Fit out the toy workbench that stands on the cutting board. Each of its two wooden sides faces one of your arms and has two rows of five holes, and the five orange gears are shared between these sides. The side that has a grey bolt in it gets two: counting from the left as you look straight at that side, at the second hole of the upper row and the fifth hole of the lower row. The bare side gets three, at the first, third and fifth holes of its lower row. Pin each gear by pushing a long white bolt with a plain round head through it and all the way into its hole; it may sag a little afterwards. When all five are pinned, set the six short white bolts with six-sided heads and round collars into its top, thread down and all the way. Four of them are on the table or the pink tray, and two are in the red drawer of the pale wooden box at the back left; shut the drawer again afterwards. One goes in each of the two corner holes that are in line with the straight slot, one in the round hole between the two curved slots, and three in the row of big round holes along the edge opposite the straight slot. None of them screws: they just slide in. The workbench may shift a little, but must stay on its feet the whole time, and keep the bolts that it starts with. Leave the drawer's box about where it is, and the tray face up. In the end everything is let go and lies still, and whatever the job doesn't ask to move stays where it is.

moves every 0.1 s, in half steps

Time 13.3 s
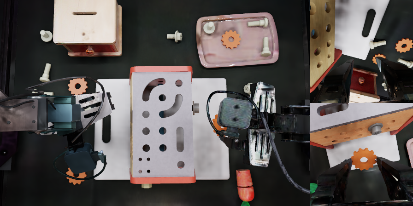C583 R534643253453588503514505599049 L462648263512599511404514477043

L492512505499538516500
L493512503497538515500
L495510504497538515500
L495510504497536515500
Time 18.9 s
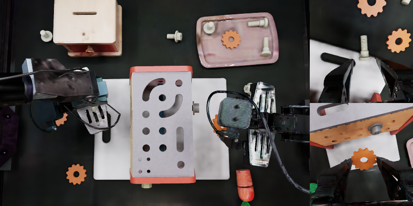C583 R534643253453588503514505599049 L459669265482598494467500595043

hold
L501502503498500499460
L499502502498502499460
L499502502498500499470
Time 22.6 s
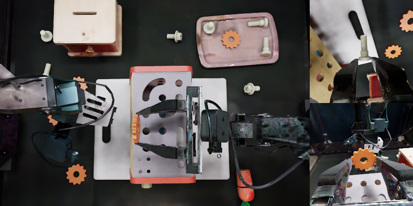C583 R488618250400507501501500600049 L464651264512599502405511529023

R497492486500496507490 L515472484496462481490
R499492487 L514472483495462482490
R499494487 L515472484493462481490
R500496488 L514472483493462481490
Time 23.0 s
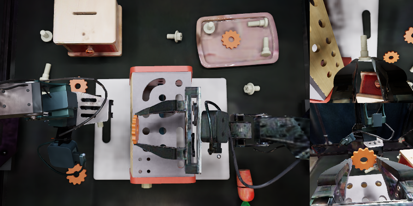C583 R487618250400505501501500600049 L464648263520598503402519507023

R499492490 L514470483491462480490
R500494493 L515470481491464480490
R501496496 L515470481490464479490
R501496496 L515472481490464479490
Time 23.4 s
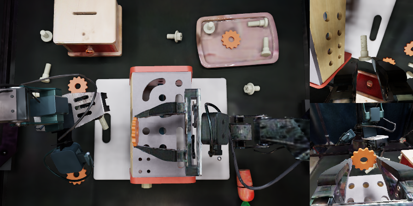C583 R487617249400505500500500600049 L465644261530595504407530479023

R501496498 L512472482487464480490
R500496500 L512472482487464480490
R502496501 L513470480484464480490
R502496501 L513470480483464479490
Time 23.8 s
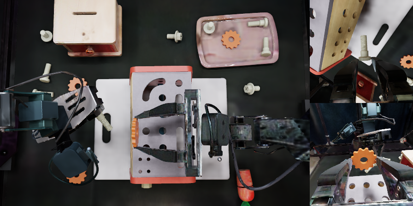C583 R487617249400505499499500600049 L466640260538592505419536455023

R502496501 L513470480483466479490
L513470480483466479490
L511470479481466478490
L511470479480468480490
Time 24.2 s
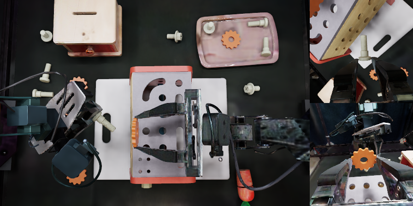C583 R487617249400504499499500600049 L466637258547588505436538434023

L511468479478468479490
L511470479477468480490
L511468479478468479490
L511470479477470480490
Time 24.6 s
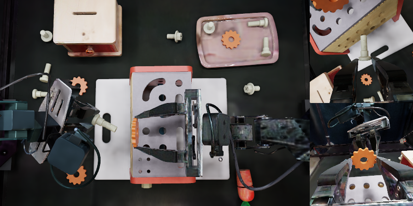C583 R487617249400504499499500600049 L466633255555583505456534417023

L510470478475470479490
L510468478473472480490
L510468478473472480490
L510468478473472480490
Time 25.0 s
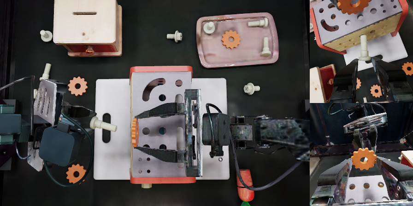C583 R487617249400504499499500600049 L466629254562579504474525407023

L508468477473472480490
L511468479473476483490
L514468478475478484490
L521474483482486488490
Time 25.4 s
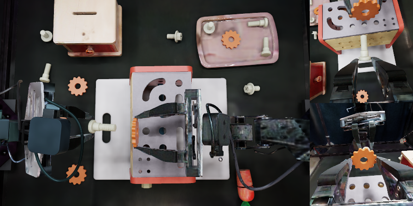C583 R487617249400504499499500600049 L467625251569573503495509401023

L525478483489494491490
L528482487493498493490
L530478486494498494490
L526478486495498492490
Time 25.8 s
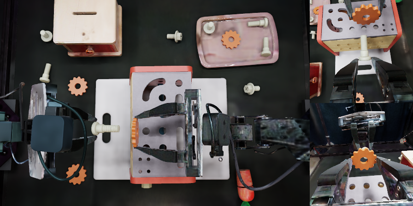C583 R487617249400504499499500600049 L468625250569572502498505400023

L528478487497500493490
L529480488
L530480491
L524480489
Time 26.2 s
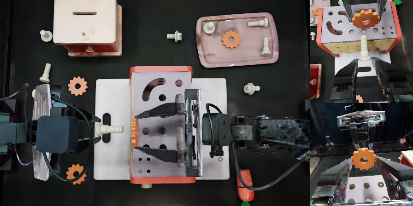C583 R487617249400504499499500600049 L470624250570572503499505400023

L518480490499502494490
L517482489
L515482491
L515482491
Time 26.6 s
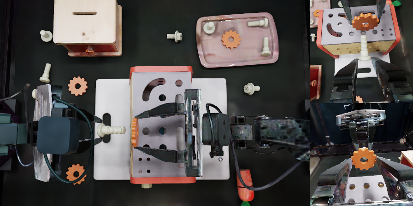C583 R487617249400504499499500600049 L472623249570571502498505400023

L513488492
L508494495
L504496498
hold
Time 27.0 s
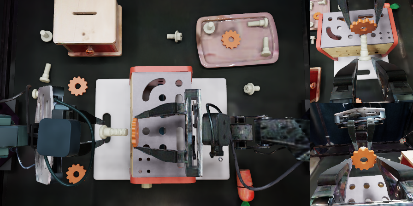C583 R487617249400504499499500600049 L473622248571570502498504400023

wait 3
L506498499
L510494499503502499490
L513494499
L514494500
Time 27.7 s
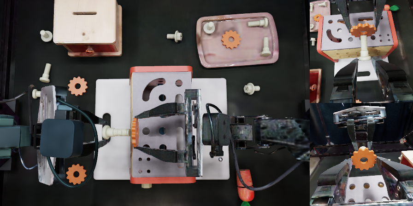C583 R487617249400504499499500600049 L475621248572570502498505400023

L513498502
L512498500
L509498501
L506500502
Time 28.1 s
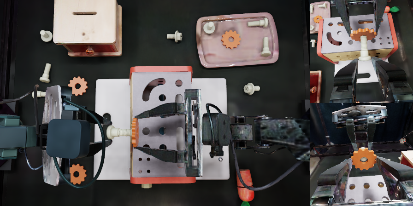C583 R487617249400504499499500600049 L477620248572570502498505400023

L506502502
L506502502501500503490
L506504499
L504504501
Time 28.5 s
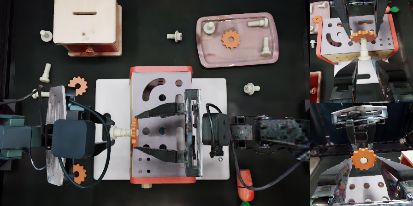C583 R487617249400504499499500600049 L478621248571570502498505400023

hold
hold
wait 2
L500500500501500503490
L503500499499498504490
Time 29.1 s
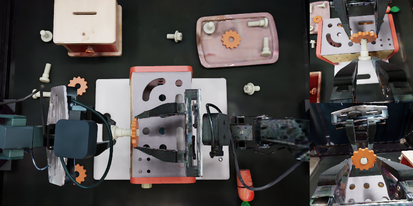C583 R487617249400504499499500600049 L478621248571571502498505400023

L507494500500498512490
L512492500498496518490
L517490499499496523490
L517492499498498525490
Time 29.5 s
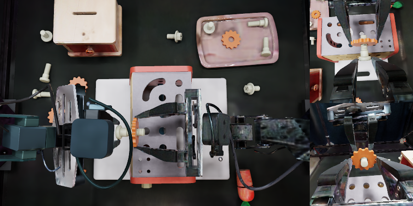C583 R487617249400504499499500600049 L481619248562578503499504400023

L512492500500498519490
L512494500500500512490
L512496500500500507490
L514494500499500504490
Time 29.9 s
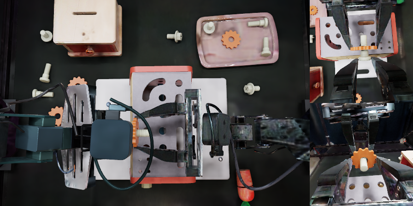C583 R487617249400504499499500600049 L483619248556583502498504400023

L511496502
L511496502
L511496502
R500500500500500500514 L505496503
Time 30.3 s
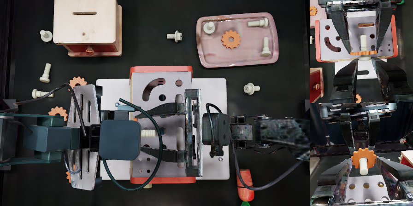C583 R487617249400504499499500600049 L485618248555583502498504400023

R500500500500500500514 L502498504
R498500499500500500512 L501496503
L499496504
L499496502
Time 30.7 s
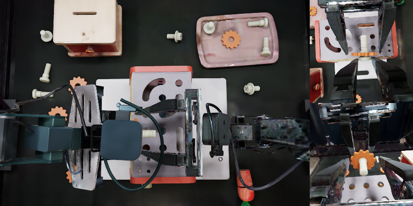C583 R487617249400504499499500600061 L485618248555583502498504400023

L499496504
L499496504
L499496502
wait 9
R513498502
R526496500
R551488509501504498500 L493502500
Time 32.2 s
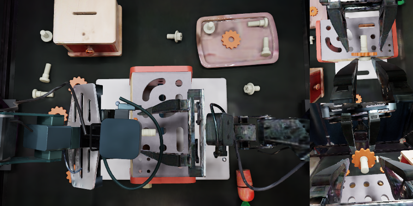C583 R490616249400504500500500600061 L485618248556583502498504400023

R572484518505506496500 L486502503
R554488516504504498500 L487504501
R545484534505508492500 L472518506
R543476552508514488500 L458528513502500504490
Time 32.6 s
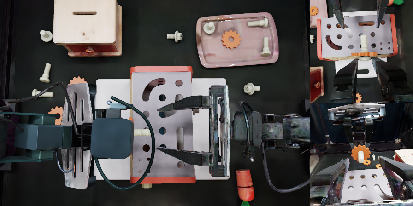C583 R498611251400506502502497600061 L482618248556583502499504400023

R545472560510516488500 L453530517
R545472563510518485500 L451540523
R546474565511518483500 L448552528505500503490
R546468568509518482500 L445558533
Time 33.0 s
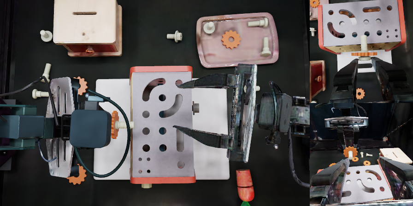C583 R506605261402514512511489599061 L474623252556583504499506400023

R529478550506512487500 L463544521
R531474548506512487500 L470550524502500504490
R539474554508512484500 L471562529504502505490
R548466565510516480500 L469574537504500505490
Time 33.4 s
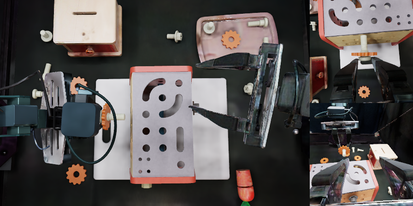C583 R513601269404522519515483597061 L469630257556583506498508400023

R532478550506512487500 L478554526
R537484546508510484482 L481556529502498504490
R548488548509510479482 L482566531504500505490
R558484557511512476490 L481578540506498506490
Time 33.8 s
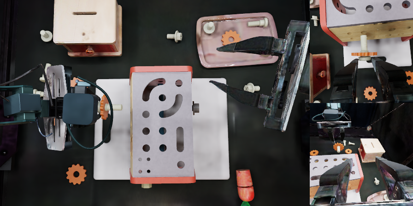C583 R521598276408531526518475595045 L467638263556582508498511401023

R564496559509512475500 L479576539506496506490
R568508554509508472500 L479574536506496506490
R564514549507508474500 L478568531503498507490
R562528548503508473500 L489554521503498507490
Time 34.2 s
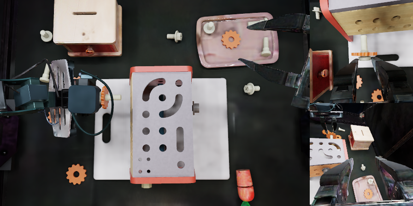C583 R532599284415542532518466592044 L465647268556582512499515401023

R560538544503506473500 L499542509500498507490
R558546543503504473500 L506532502
R557558542501506477500 L507526497
R553572537496506476500 L510516499
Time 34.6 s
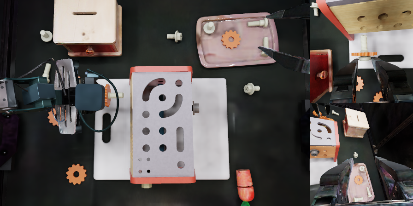C583 R543605291423553536513458590044 L466651270554583513500516401023

R552580534496506476500 L514510497
R550584533494504477500 L509508497
R548584533493506478500 L505508496
R546586535491508480500 L501510496
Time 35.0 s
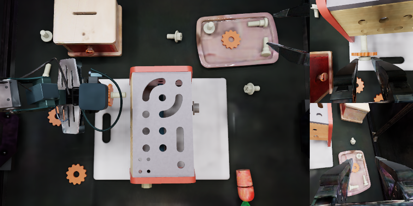C583 R551616297430561538509455589044 L467651270554583513500516401023

R531566522493506486500 L501510496
R529566521490506486500 L501510496
R535574523489506483500 L501510496
R544586531489508481500 L501506496
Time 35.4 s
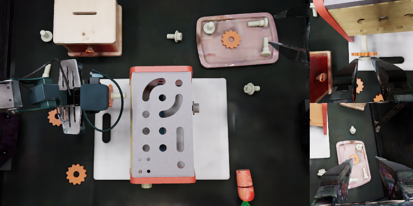C583 R556626300437568537506456590044 L467652270553584513500515401023

R532564523490508486500
R532564521489506488500
R535572523487506487500
R545584529485510486500
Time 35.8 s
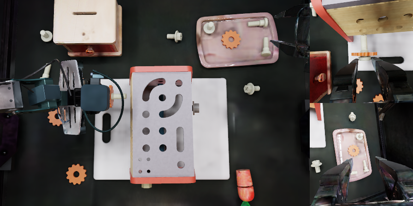C583 R562635305443573536504458591044 L468652270553584513500515401023

R535562520488508490500
R534562517487508491500
R538570522485506490500
R548580529483508486500
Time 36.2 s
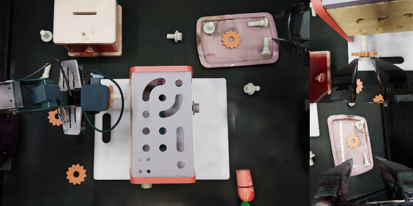C583 R567645310448578534503462592044 L468652270553584513500515401023

R537558520485508490500
R535552523484504495500
R537552531483502496500
R542552542482504498500
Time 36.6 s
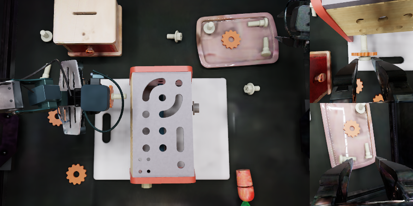C583 R574654314452583528502469595044 L468652270553584513500515401023

R530536531486504500500
R519526529489502502500
R515522529492500505500
R513520528492500505500
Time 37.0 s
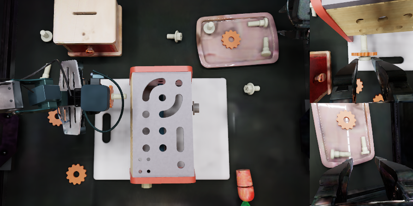C583 R577659320452584524501473596044 L468652270553584513500515401023

R512516525492502505500
R511514519493502503500
R511512517495502504500
R507510512
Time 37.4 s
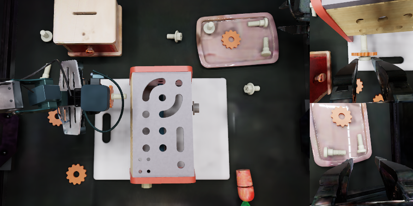C583 R578661323451584522500475597044 L468652270553584513500515401023

R505510510
R502514511496500502500
R501514513
R503510509
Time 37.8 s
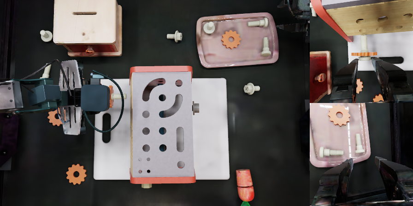C583 R578662324450584521499475597044 L468652270553584513500515401023

R504506505
R505502503
R505502503
R505502503
R506502502
hold
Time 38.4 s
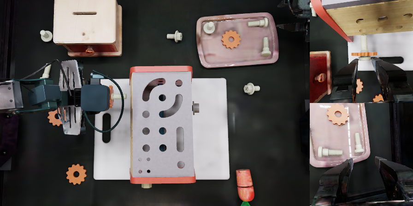C583 R578663325450584521500476597044 L468652270553584513500515401023

hold
hold
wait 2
L506500502
L512500503
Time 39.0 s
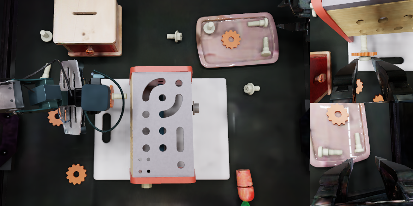C583 R578663325450584521500476597044 L468652270553584513500515401023

L511500502
L510500499
L512498500
L508500498
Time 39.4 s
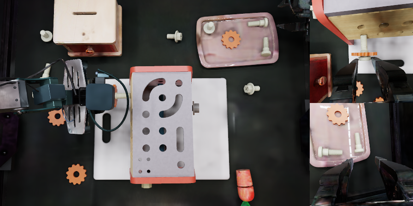C583 R578663325450584521500476597044 L470652270553584513501515401023

L503500499
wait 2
L501502498
L504504498
L506504499
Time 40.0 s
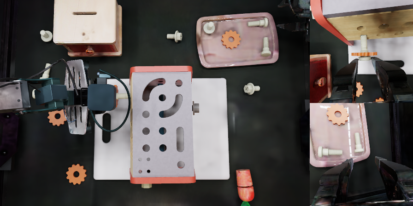C583 R578663325450584521500476597044 L470653270553584513500515401023

L507504500
L507502500
L507502500
L503502499
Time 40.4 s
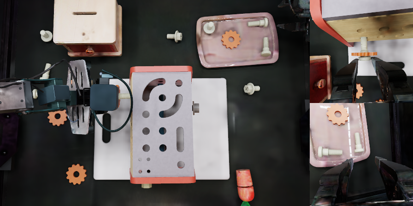C583 R578663325450584521500476597044 L472653270553584513500515401023

hold
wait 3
R499502497500496500494 L498502499500500507490
R498502496501492503494 L494502498500500514490
R492510495499486502500 L499498497499500521490
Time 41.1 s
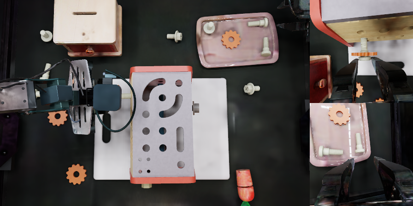C583 R578663324449584519497476597039 L472652270550586513500515401023

R489516495499484502500 L506496499499500523490
R485524497500488500500 L517496499499500523490
R484526499500494500500 L523496501501500517490
R484524499 L520498499501500513490
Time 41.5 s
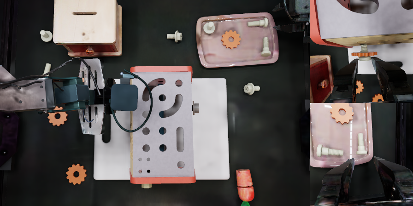C583 R577667325448584517492476597039 L475652270539591513498514401023

R484520499 L517498499500500507490
R487516498 L516500501
R486516496 L518498502
R488512497 L513498502501502503490
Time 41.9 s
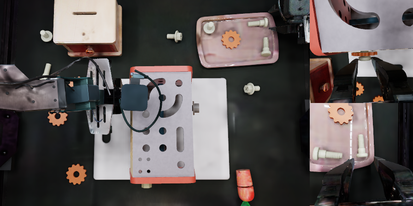C583 R575670325448584517492476597039 L478652270537592513498515401023

R488514497 L512498500
R489514495 L509496501
R489512495 L504498501
R491510496
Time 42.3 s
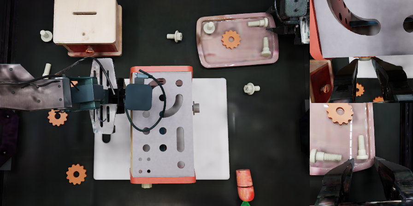C583 R574672325448584517493476597039 L479652270536592513498515401023

R492506495
R494502494
R494502494
R494502494
R496502495500496500462
